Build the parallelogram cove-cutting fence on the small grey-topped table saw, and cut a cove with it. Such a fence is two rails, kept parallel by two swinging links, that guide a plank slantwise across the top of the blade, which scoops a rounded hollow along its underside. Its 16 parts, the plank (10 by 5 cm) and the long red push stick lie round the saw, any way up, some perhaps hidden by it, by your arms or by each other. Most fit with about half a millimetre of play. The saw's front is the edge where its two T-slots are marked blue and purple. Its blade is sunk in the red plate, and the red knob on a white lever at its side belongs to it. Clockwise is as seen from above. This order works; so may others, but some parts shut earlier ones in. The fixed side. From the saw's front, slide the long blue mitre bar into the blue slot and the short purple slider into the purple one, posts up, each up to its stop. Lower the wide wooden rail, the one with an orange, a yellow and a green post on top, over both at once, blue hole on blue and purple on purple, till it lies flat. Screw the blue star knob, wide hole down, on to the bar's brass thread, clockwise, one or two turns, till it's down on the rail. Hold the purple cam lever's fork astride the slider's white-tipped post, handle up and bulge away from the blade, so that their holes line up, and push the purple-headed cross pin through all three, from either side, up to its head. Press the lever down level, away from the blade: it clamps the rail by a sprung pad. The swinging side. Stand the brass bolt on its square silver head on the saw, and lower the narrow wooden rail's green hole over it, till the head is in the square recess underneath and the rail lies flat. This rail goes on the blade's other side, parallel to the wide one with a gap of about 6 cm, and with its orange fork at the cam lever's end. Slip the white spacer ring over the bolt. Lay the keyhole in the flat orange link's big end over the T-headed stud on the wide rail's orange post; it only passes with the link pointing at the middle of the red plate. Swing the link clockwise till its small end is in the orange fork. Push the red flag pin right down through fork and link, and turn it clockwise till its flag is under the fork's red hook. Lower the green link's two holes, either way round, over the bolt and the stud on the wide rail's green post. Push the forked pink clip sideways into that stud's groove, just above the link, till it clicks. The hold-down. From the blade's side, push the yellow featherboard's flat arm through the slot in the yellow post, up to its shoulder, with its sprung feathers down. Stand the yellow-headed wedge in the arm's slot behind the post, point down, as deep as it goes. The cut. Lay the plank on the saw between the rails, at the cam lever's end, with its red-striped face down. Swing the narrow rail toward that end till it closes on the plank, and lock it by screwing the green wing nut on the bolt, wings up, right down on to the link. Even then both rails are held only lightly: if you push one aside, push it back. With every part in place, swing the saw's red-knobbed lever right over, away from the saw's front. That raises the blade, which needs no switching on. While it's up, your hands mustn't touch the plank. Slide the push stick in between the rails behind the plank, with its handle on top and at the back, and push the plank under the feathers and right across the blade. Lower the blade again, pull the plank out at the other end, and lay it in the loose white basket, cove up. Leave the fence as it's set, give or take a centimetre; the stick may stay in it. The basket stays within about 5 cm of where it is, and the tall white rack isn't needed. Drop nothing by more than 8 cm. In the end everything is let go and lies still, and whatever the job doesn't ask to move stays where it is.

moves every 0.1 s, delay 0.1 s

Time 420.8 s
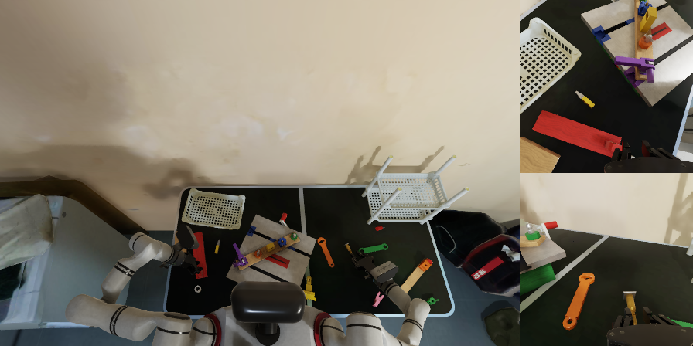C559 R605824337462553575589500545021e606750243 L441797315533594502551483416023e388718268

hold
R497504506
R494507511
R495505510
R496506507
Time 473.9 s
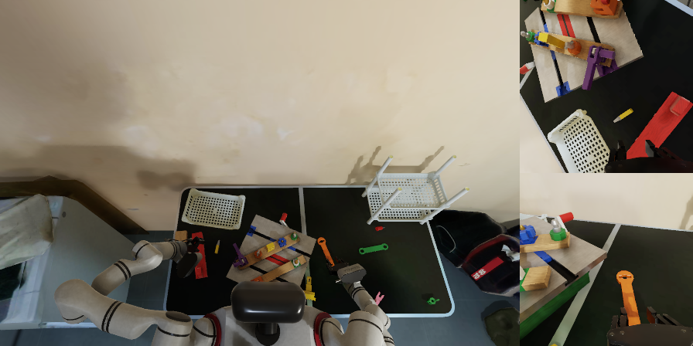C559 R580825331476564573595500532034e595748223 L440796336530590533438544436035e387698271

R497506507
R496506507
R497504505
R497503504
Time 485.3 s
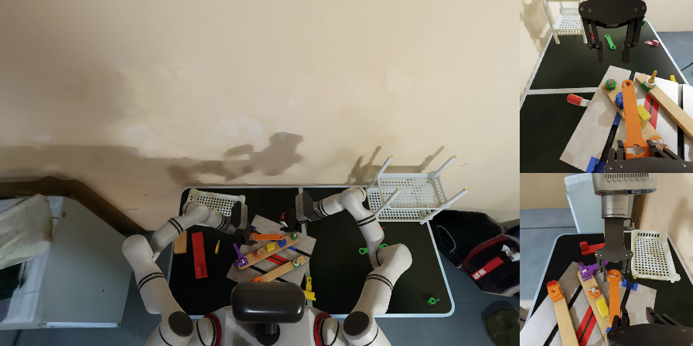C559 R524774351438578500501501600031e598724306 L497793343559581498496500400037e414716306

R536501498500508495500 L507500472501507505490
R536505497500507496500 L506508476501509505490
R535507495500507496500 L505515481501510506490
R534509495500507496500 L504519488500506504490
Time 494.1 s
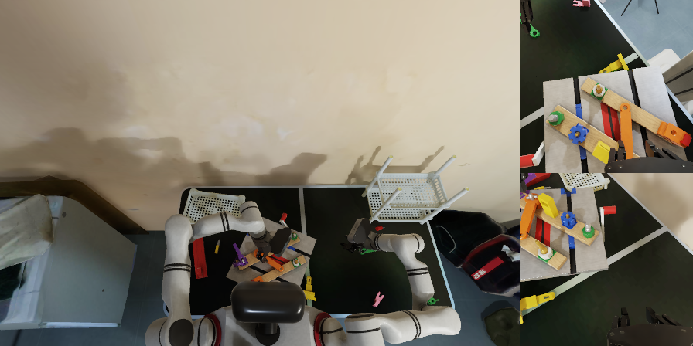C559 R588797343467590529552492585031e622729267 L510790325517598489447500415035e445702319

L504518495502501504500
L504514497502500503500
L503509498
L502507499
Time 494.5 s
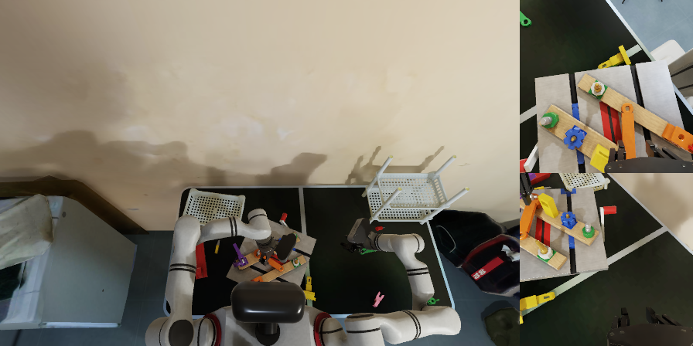C559 R588797343467590529552492585031e622729267 L511795323512599491447499415035e450704319

L500508501501500501500
L500509500
L501508499
L501508499
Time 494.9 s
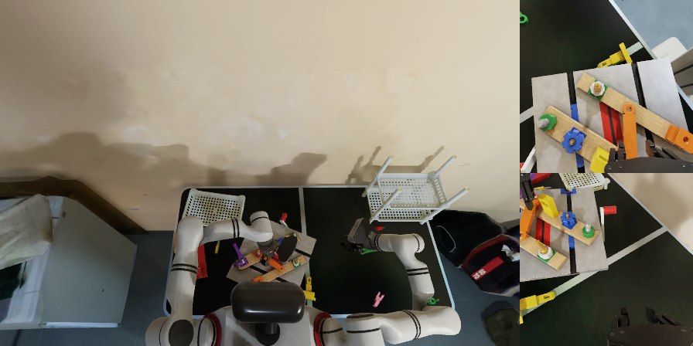C559 R588797343467590529552492585031e622729267 L511798323511599492447499415035e452705319

L500508499501500501500
L500506500
L500503499
hold
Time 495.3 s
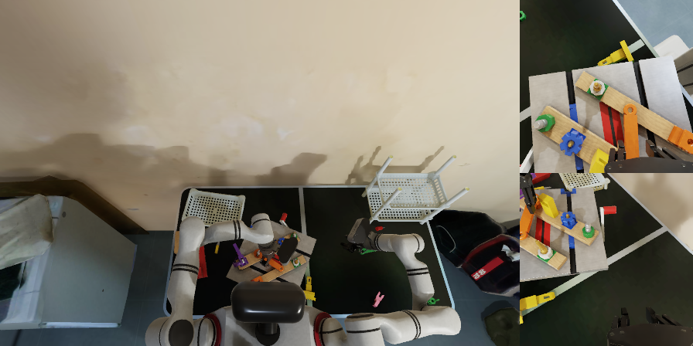C559 R588797343467590529552492585031e622729267 L512800323510599493447500415035e452707319

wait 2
L500506500
L501510499
L501511499
L501507499
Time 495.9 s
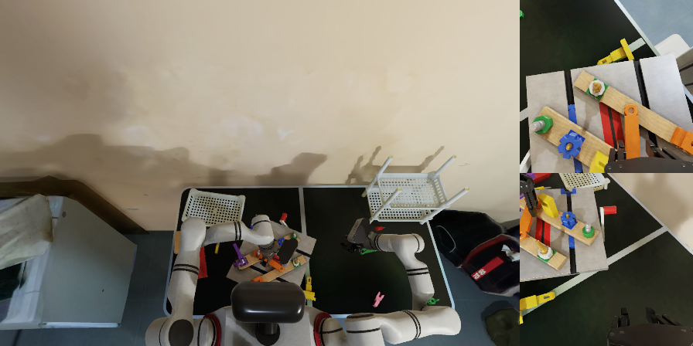C559 R588797343467590529552492585031e622729267 L512803323510599493447500415035e453708319

L500506500
L501507500
L501508500
L501507499
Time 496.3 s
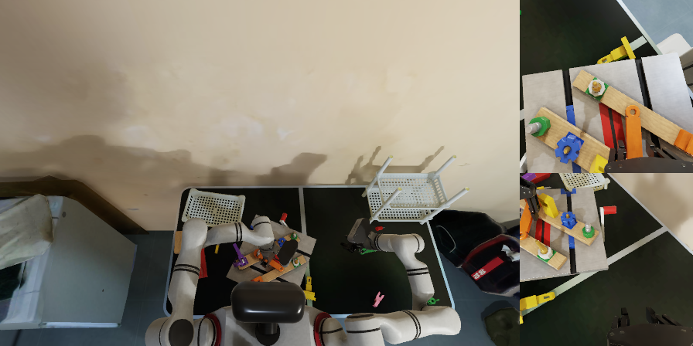C559 R588797343467590529552492585031e622729267 L512805323510599493447500415035e453709318

L500505500
L500503500500500500465
L500501500500500500465
L500500500500500500478
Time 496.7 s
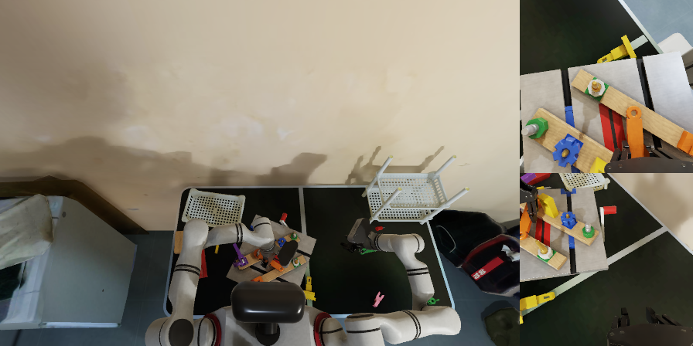C559 R588797343467590529552492585031e622729267 L512807323510599493447500415022e454710318

L500500500500500500480
L500501500500500500480
L500501500500500500480
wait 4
L498499498499505499490
L497498496498510497490
L497498496498509497490
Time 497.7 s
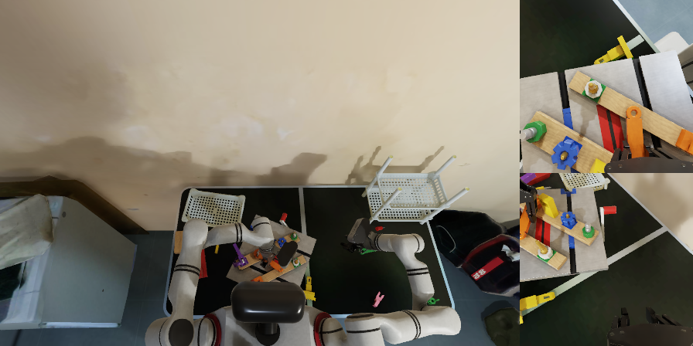C559 R588797343467590529552492585031e622729267 L512807322511599492442500419022e453711318

L496498496499509499490
L495499495500511500490
L495499496500511500490
L495499496499512500490
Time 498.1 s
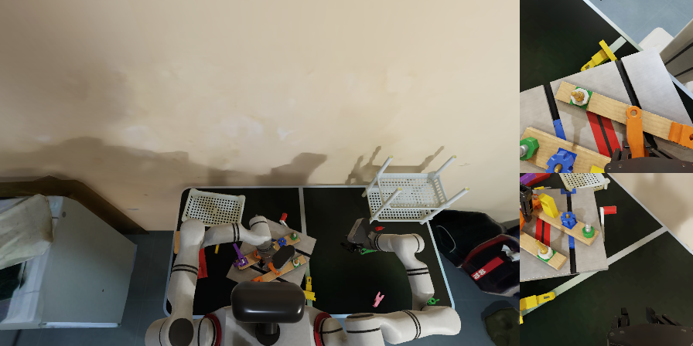C559 R588797343467590529552492585031e622729267 L510806320511599489430500428022e451711318

L494499496499512500490
L495499497500510500490
L495499497500511500490
L494499497500512500490
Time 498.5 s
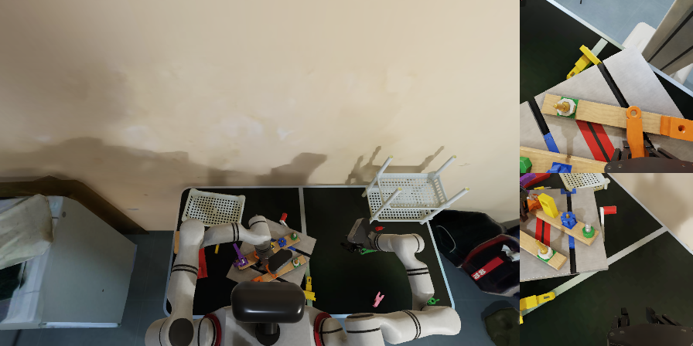C559 R588797343467590529552492585031e622729267 L508806318509599487419500441022e451711318

L494499497500511500490
L494499497500511500490
L493499497500512500490
L494500498500511500490
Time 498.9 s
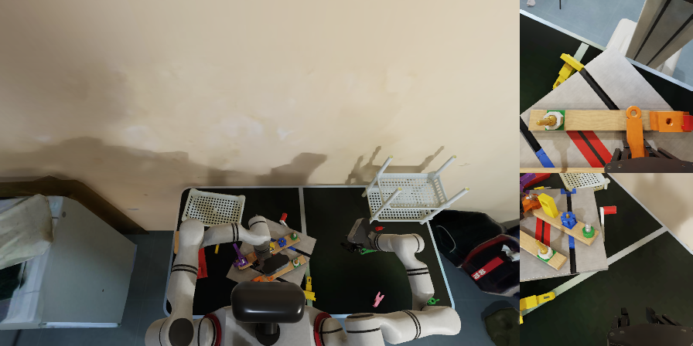C559 R588797343467590529552492585031e622729267 L506806317507599485410500456022e450711318

L494500498500511500490e498505499
L493499498500512500490
L494499498500512500490
L494499499500512500490
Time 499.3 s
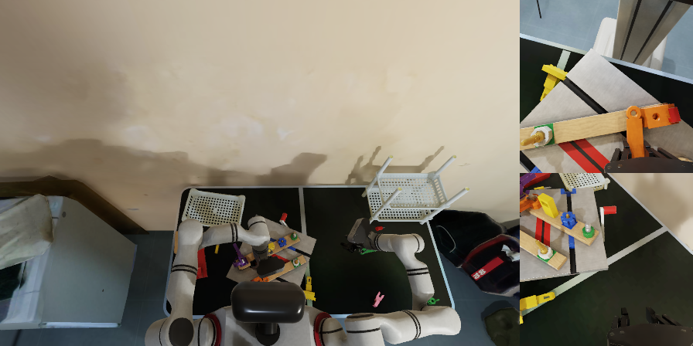C559 R588797343467590529552492585031e622729267 L504806316505599484404500470022e450712318

L493499499500512500490
L495499499500509500490
L497500500500503501514
L499500500500500501506
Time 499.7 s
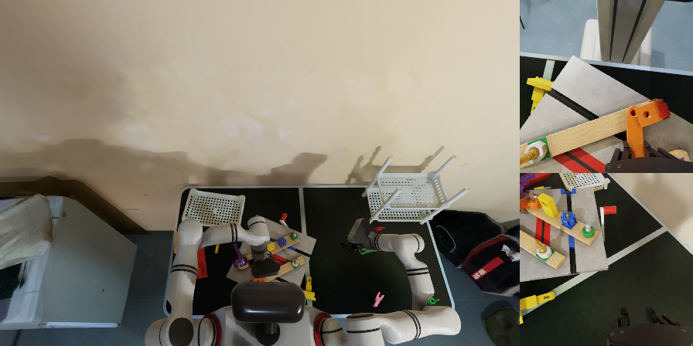C559 R588797343467590529552492585031e622729267 L502806316502599484401500486022e450712318

hold
hold
hold
hold
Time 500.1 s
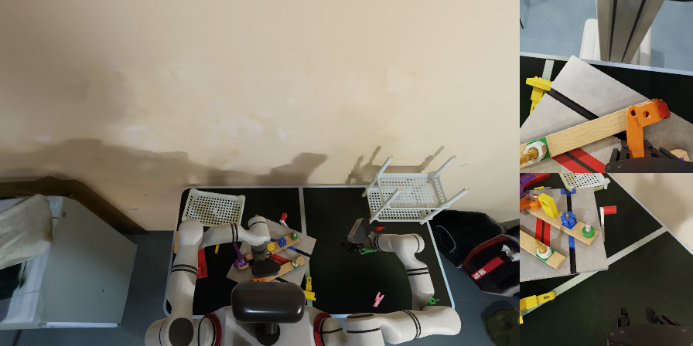C559 R588797343467590529552492585031e622729267 L501806316502599484401500486028e450712318

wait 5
L497500500500504500500
L494500500500507500500
L495500500500505500500
L494500500500507500500
L493500500500511500500
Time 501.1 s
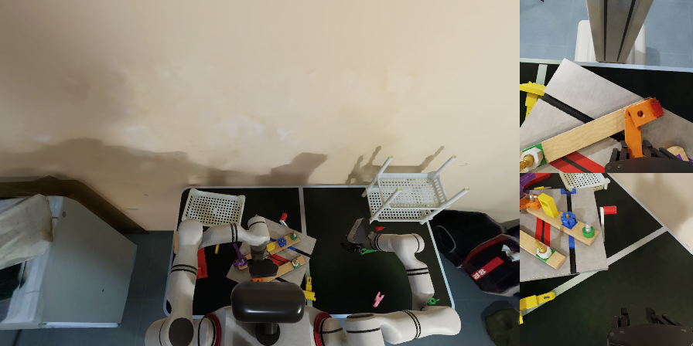C559 R588797343467590529552492585031e622729267 L500806315501599484400500494028e450712318

L494500501500508500500
L498500501
hold
hold
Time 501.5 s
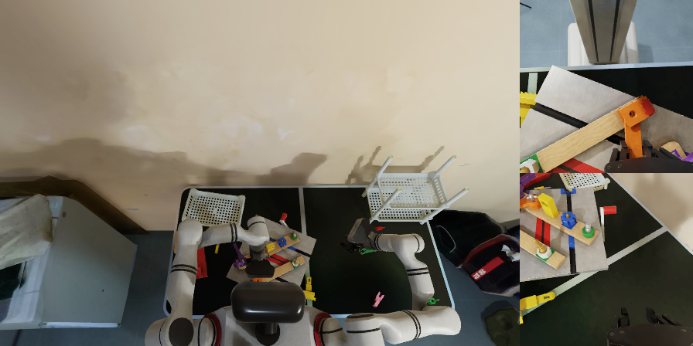C559 R588797343467590529552492585031e622729267 L499806315499599483400500502028e449712318

hold
L499500500500500500507
L499500500500500500507
L500500501500500500505
hold
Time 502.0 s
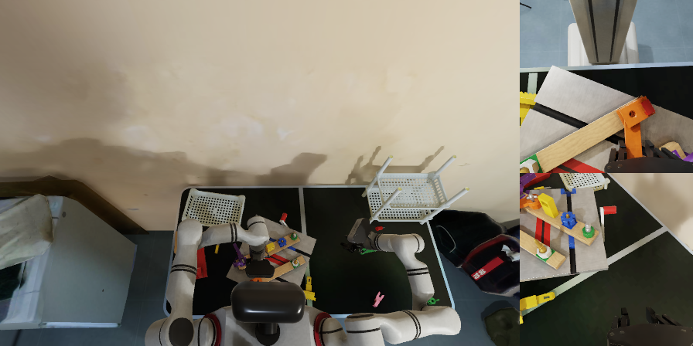C559 R588797343467590529552492585031e622729267 L498806315499599483400500502033e449712318

hold
hold
L500490501
L500481503
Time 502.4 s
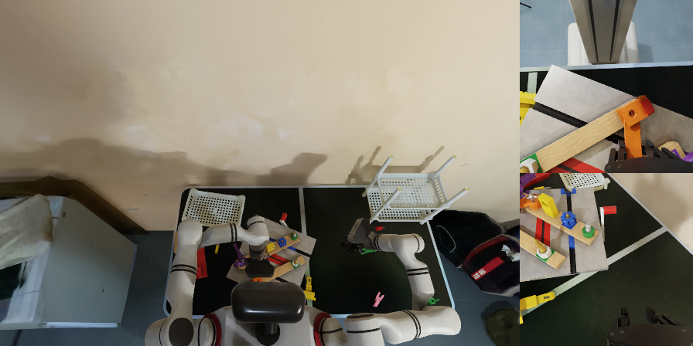C559 R588797343467590529552492585031e622729267 L498806316499599483400500502034e449711318

L501477504
L500479504
L500488502
L500496501
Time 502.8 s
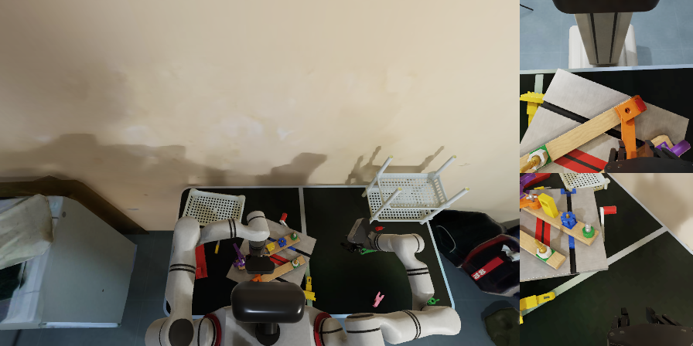C559 R588797343467590529552492585031e622729267 L498798317499599483400500502034e449707319

hold
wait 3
R503501501500505494500 L499490501502497499500
R505502502500510489500 L498480501504494498500
R510502505501510485500 L489478506506489497500
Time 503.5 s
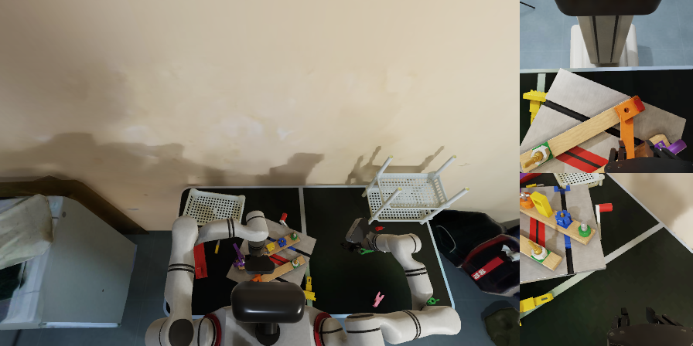C559 R589797343473591531557490581031e622729267 L498795317500599485400500499034e446705319

R514502508501510484500 L480481509508486496500
R519503510502510484500 L471488513508487495500
R521505511502511484500 L469493513507488495500
R523507512502511484500 L467498514506488496500
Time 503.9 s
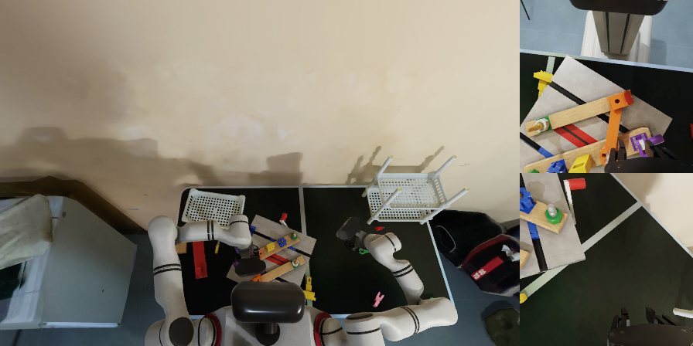C559 R595799346499594535567475570031e621729272 L490788320507600496402507482034e432699316

R523507514502510485500 L469500513505490496500e458504484
R526508514503511485500 L468503513504490496500e459507481
R528509514503511485500 L467504512504490496500
R527511514504511485500 L467505512504490496500
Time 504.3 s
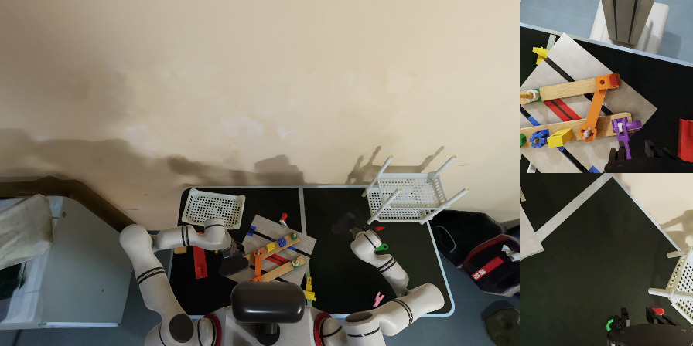C559 R606802351525590536570457557031e616732279 L477789324513599504406514469034e415700309

R528511515504511485500 L468505512504491496500
R527513514504511485500e482508521 L468506512504491496500
R526513515505511485500e481505523 L468507511503490496500
R523513515505510485500 L468508511503490495500
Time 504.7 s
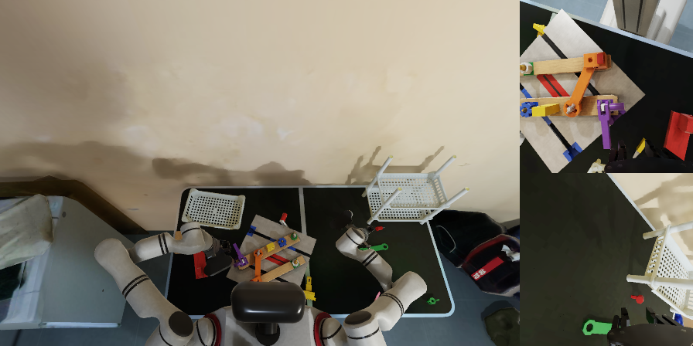C559 R618808357550580535568439542031e609737287 L464791328517598512411521459034e402700298

R521514514505510485500 L468508511504490495500
R516516511505509486500 L468508510504490495500
R511515509505507488500e470504523 L472507509503491495500e482507470
R506511507504504491500e477497521 L479505507502492497500e488508478
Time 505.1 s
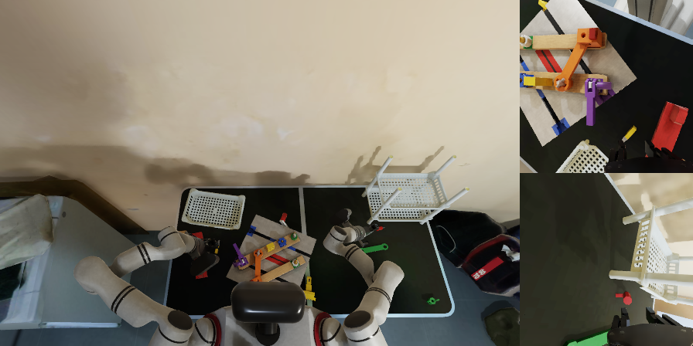C559 R628814361570564531559423526031e598742294 L452793332522596519419529450034e393700286

R504506507502502495500 L483505506502493496500
R503506505 L486504505502494496500
R503507503500501499500 L485505504501493497500
R503505503e493495509 L490503504501495497500
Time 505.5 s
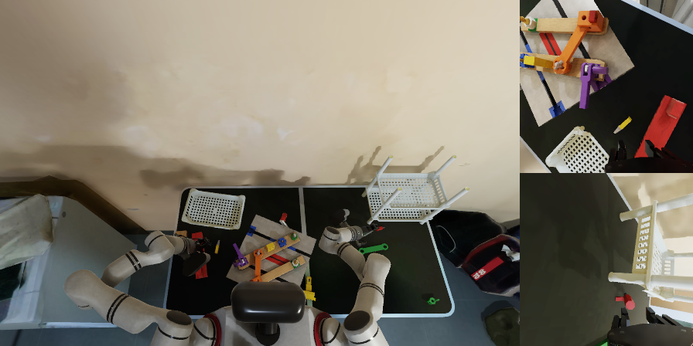C559 R630817363575559530555419522031e592741299 L446795334525594524425535444034e389702278

R501504503501500499500e494493510 L491503504501496497500
R502502503 L492502503501496498500
R503500502 L493502503502494497500
L493502503503493495500
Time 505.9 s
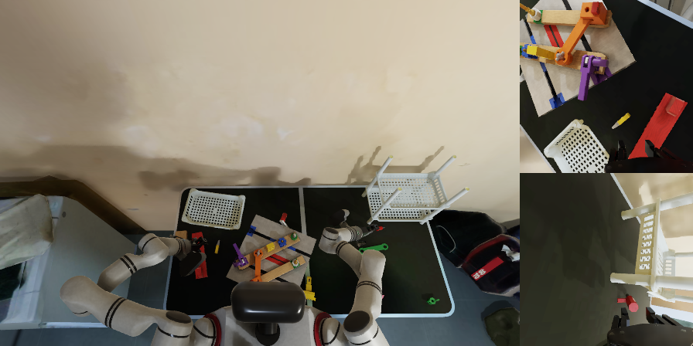C559 R631819363576558531554418521031e590740301 L443796335527592527430538440034e388703274

Re497492508 L493502502503492494500
Re497491509 L494502501501494496500
R501498502 L497501501500497499500
R501498502
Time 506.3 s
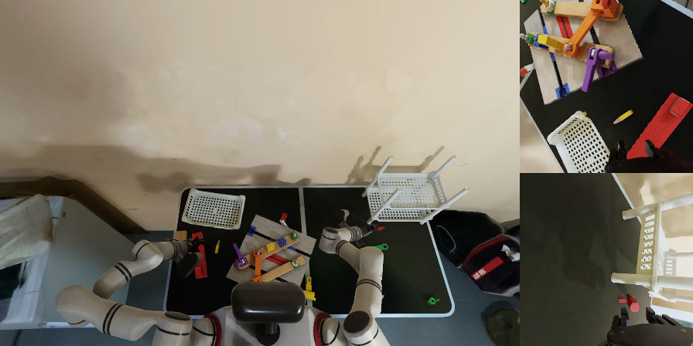C559 R631819363576558531554418521031e589738303 L441797336530590532437544436034e386703269

hold
hold
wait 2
R506503502
R511507504500501499500
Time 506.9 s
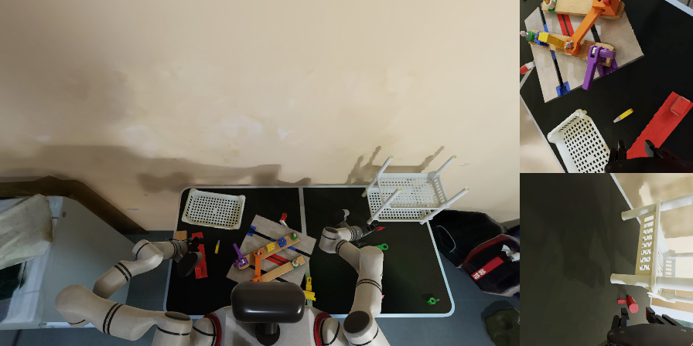C559 R631819364576558531554418521031e589738303 L440796336530590533438544435034e386703269

R508506502
R503507503
R505507503
R506506502
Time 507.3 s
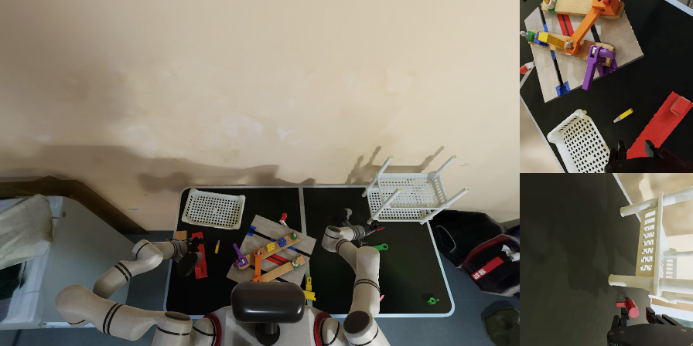C559 R636821365577557530553418520031e587739303 L440796336530590533438544435034e386703269

R502505502e494499504
R502505502e494499504
R503504503
R504505502
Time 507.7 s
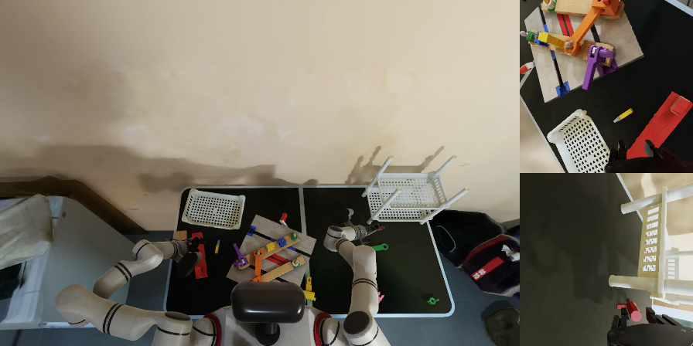C559 R638823366577557530553418520031e585739304 L440797336530590533438544435034e386703269

R503506502
R500504501500500500468
R498502501500500501468
R498501500500500501481
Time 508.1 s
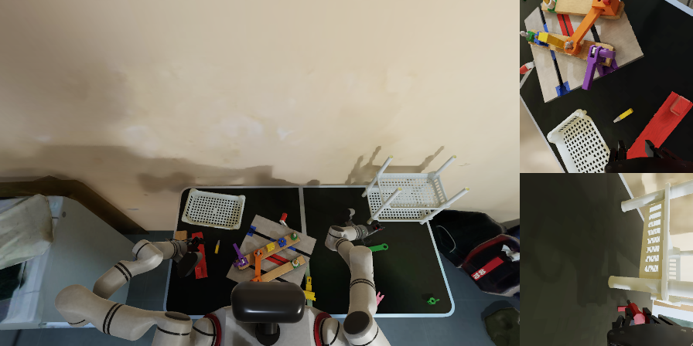C559 R639824366577557530553418520017e583740304 L440797336530590533438544435034e386703269

R499500500500500500485
R500500499500500500485
R500500499500500500485
hold
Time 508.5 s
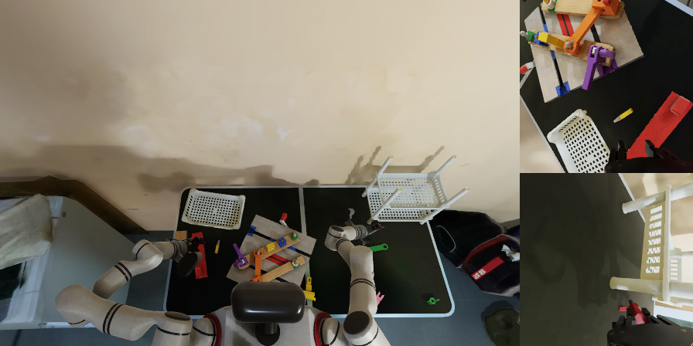C559 R638824367576557530554418520015e583740304 L440797336530590532438544435034e386703269

R502500499
R502500499
hold
R499501499
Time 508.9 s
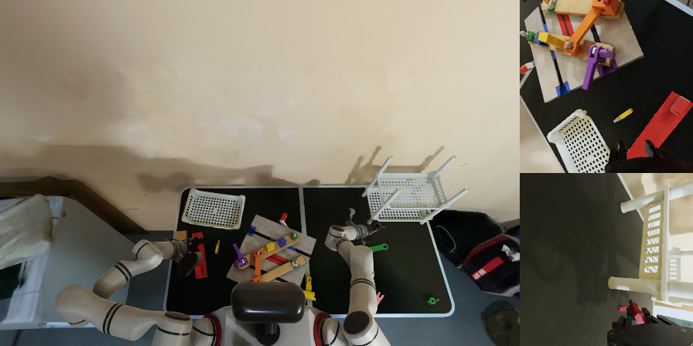C559 R639824367576557530553418520015e583740304 L440797336530590532438544435034e386703269

R499501499
hold
hold
hold
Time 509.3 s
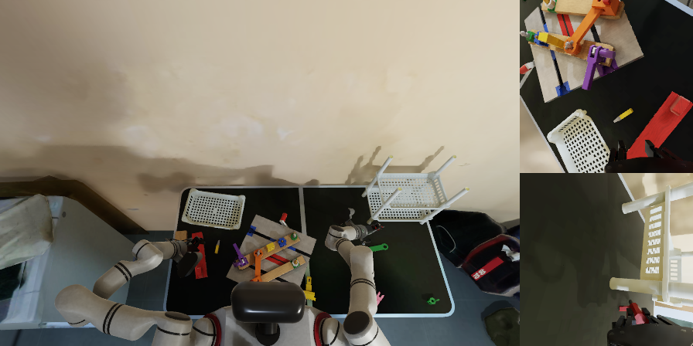C559 R639824367576557530554418520015e584739304 L440797336530590533438544435034e386703269

R500489499
R500478499
R500472498494498502490
R498473495488496504490
R489475493486495505490
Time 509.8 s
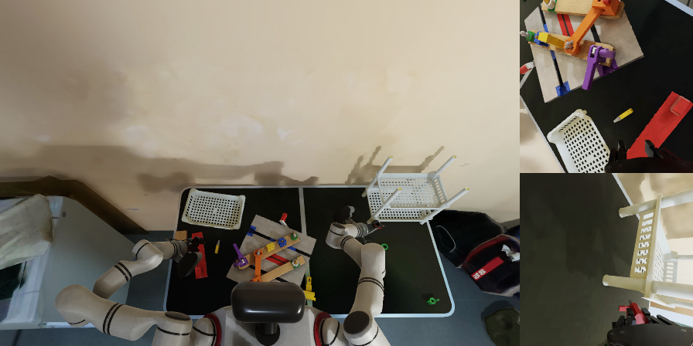C559 R636817366574561528555421528015e591733305 L440797336530590533438544435034e386703269

R481476491486495506490
R474479489486495506490
R474480489487496505490
R472483489488496505490
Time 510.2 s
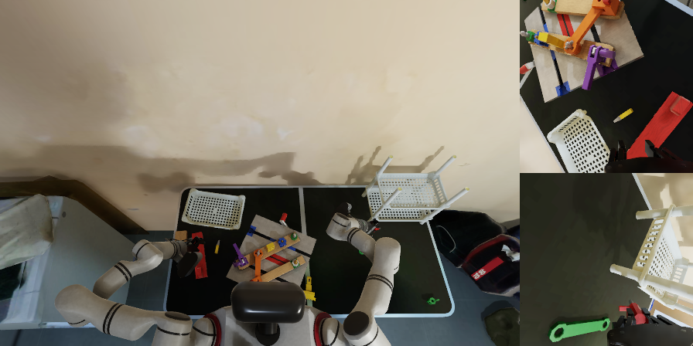C559 R628809361567572520557434549015e597723307 L440797336530590533438544435034e386703269

R471484489488496505490
R470485489488496505490
R469485489489497505490
R469486488490497505490
